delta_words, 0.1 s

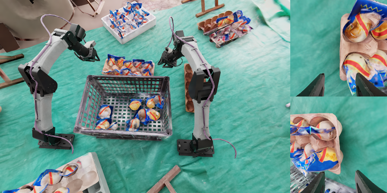R 91 674 505, -55 83 9, 82 55 -13, 36. L -345 664 546, 32 94 15, 95 -30 -12, 36. Camera 788, -2 92 38, 100 2 0

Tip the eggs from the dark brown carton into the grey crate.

R left 8 down 8 near 2 cw 1 tipright 4 close 13 L right 1 down 12 tipnear 2 cw 1 tipright 4 close 14
